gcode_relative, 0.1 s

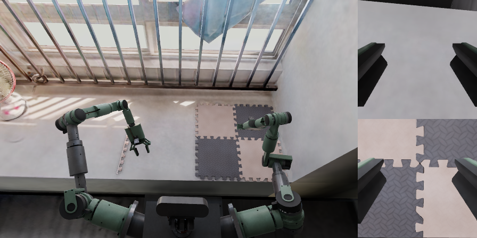R 530 -373 207, 37 4 -93, 0 -100 -5, 60. L 393 259 99, -60 -29 -75, -27 95 -16, 59. Camera -107 -1 1380, 51 3 -86, 4 -100 -1

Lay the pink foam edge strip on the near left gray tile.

T1 G91 G1 X0.0 Y0.0 Z0.0 A0.0 B0.0 C0.0 S59.9
T2 G91 G1 X6.7 Y18.5 Z-7.3 A1.4 B-1.6 C-2.7 S59.7
